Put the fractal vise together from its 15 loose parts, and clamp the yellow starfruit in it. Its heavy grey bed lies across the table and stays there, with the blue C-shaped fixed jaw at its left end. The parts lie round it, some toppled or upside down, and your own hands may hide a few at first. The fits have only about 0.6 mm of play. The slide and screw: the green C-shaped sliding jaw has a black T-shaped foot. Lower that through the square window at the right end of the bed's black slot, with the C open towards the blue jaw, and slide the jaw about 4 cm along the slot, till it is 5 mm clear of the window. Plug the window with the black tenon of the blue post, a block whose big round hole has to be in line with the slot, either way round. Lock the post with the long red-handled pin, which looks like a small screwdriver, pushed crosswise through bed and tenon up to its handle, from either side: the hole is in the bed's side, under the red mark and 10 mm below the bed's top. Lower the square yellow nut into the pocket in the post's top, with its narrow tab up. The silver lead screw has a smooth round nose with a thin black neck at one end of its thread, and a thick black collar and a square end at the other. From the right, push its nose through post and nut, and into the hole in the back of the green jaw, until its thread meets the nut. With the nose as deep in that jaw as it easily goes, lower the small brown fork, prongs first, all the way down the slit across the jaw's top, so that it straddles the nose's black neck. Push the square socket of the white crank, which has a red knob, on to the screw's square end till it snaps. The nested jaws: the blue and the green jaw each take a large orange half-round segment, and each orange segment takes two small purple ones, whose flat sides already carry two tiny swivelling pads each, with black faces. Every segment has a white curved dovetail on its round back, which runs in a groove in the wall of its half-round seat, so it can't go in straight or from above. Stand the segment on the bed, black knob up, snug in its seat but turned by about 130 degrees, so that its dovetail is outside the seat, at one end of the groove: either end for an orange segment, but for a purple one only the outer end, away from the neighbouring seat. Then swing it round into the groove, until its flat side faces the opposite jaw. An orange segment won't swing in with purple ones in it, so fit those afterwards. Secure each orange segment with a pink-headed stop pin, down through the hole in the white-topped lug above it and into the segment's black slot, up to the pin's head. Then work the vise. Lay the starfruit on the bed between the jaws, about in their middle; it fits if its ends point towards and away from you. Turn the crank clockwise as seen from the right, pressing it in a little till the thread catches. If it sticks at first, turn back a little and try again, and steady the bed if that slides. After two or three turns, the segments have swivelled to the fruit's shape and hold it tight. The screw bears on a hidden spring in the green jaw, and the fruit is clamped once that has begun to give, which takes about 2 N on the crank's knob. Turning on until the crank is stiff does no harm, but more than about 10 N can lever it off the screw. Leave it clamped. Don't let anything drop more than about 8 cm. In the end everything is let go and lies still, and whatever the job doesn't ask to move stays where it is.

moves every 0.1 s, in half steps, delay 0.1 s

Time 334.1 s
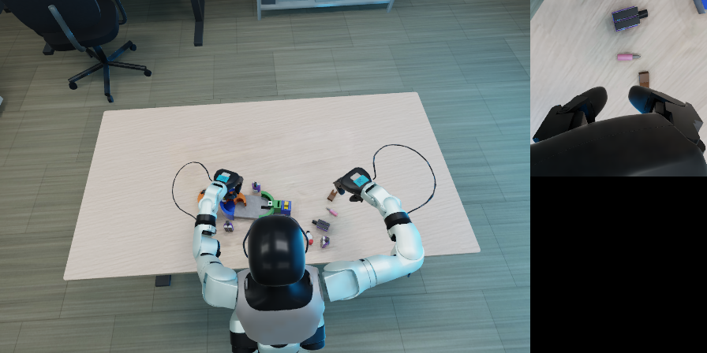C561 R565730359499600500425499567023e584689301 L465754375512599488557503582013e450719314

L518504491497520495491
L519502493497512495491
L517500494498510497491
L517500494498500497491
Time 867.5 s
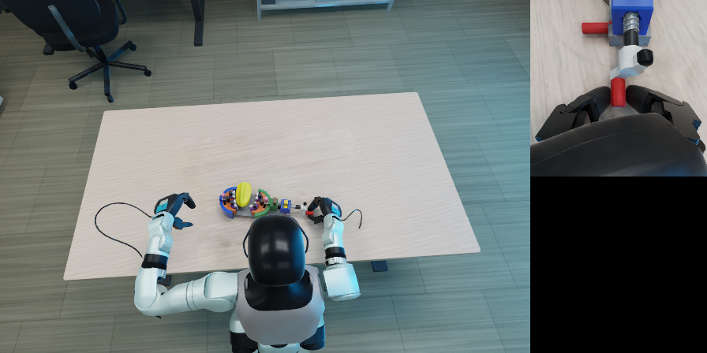C561 R537768357436577507511500599013e549733291 L433731345549587499503500600049e423701278

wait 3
L504498502502504503500
L509496506503508505500
L519492516507518512476
L527490525512524519476
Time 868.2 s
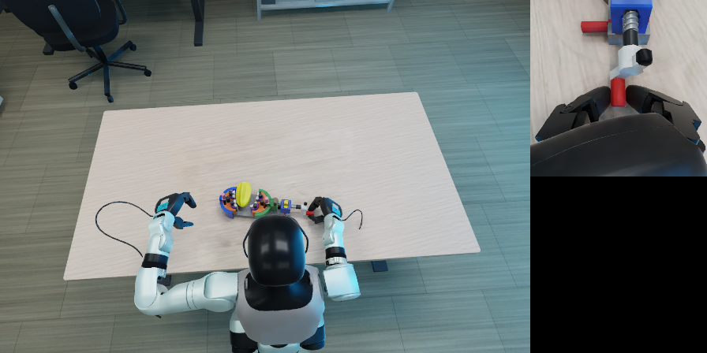C561 R537768357436577508512500599013e549733291 L434730345548588499505498600048e423700279

L533494527514530522482
L536498527515532524492
L536500527515534524500
L535500530516534526500
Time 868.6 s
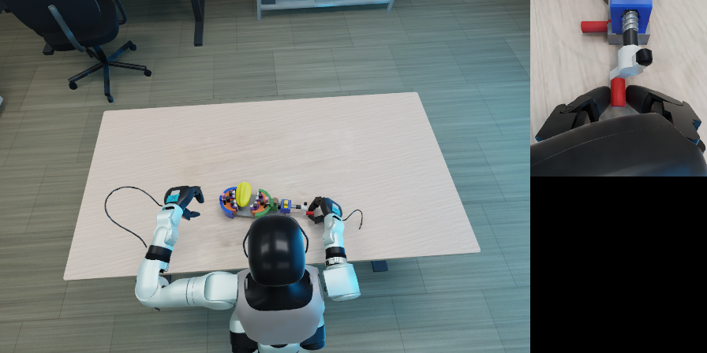C561 R537768357436577508512500599013e549733291 L441727351537593500524490597030e423700284

L532502529514532527500
L536506527513532525500
L536508527513532525500
L536508527513534525500
